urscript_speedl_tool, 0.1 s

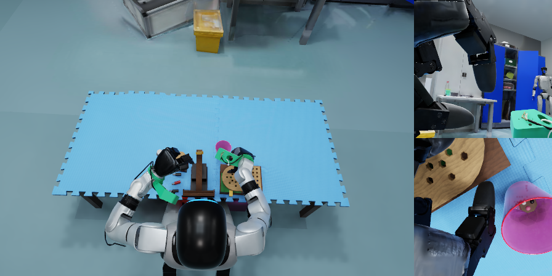R 121 1035 488, -41 89 -21, 1 24 97, 49, tips 3 57 128, 0 115 121, -42 46 51. L -47 855 412, 72 58 37, -58 80 -14, 26, tips -5 -71 128, -6 -105 123, -46 -48 60. Camera 1105, 2 85 52, 100 -2 0

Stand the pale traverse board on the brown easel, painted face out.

speedl(in_tool([0.000, 0.000, 0.000, 0.00, 0.00, 0.00]), a=5) # right
rq_move(106) # right
set_thumb([0.000, 0.000, 0.000]) # right
set_index([0.000, 0.000, 0.000]) # right
set_middle([0.000, 0.000, 0.000]) # right
speedl(in_tool([0.014, -0.008, -0.027, 0.13, 0.10, 0.16]), a=5) # left
rq_move(168) # left
set_thumb([0.000, 0.000, 0.000]) # left
set_index([0.000, 0.000, 0.000]) # left
set_middle([0.000, 0.000, 0.000]) # left
